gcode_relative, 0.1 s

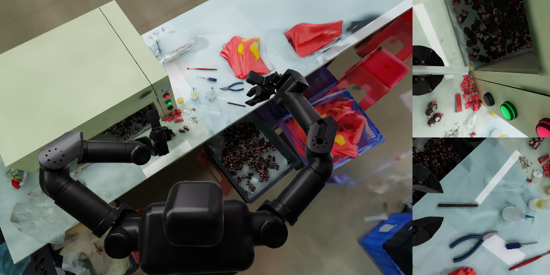R 591 -276 96, 11 41 -91, 96 -26 0, 39. L 443 166 95, 53 11 -84, 22 -98 1, 6. Camera 72 -29 1125, 30 -2 -95, -4 -100 0

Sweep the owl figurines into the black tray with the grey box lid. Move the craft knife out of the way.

T1 G91 G1 X0.0 Y0.0 Z0.0 A0.0 B0.0 C0.0 S39.7
T2 G91 G1 X0.5 Y-1.5 Z-6.1 A0.0 B0.0 C0.0 S0.3
